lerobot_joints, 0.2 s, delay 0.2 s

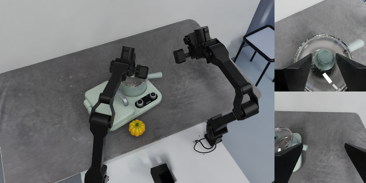R joints 1 70 77 -48 0 0, 348 -300 304, 76 0 -66, 1 -100 1, 86. L joints -39 120 108 -35 0 0, 441 -57 189, 53 -43 -73, -63 -78 1, 48. Camera -376 296 1184, 54 -26 -80, -42 -91 1
{"right_j1.pos": 0.5, "right_j2.pos": 70.4, "right_j3.pos": 77.4, "right_j4.pos": -48.0, "right_j5.pos": 0.2, "right_j6.pos": -0.4, "right_grip.pos": 100, "left_j1.pos": -39.3, "left_j2.pos": 120.2, "left_j3.pos": 108.3, "left_j4.pos": -35.0, "left_j5.pos": 0.0, "left_j6.pos": -0.5, "left_grip.pos": 55}

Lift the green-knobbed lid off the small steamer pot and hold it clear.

{"right_j1.pos": 0.5, "right_j2.pos": 70.4, "right_j3.pos": 77.4, "right_j4.pos": -48.0, "right_j5.pos": 0.2, "right_j6.pos": -0.4, "right_grip.pos": 100, "left_j1.pos": -39.3, "left_j2.pos": 120.6, "left_j3.pos": 107.8, "left_j4.pos": -34.1, "left_j5.pos": 0.1, "left_j6.pos": -0.3, "left_grip.pos": 57}
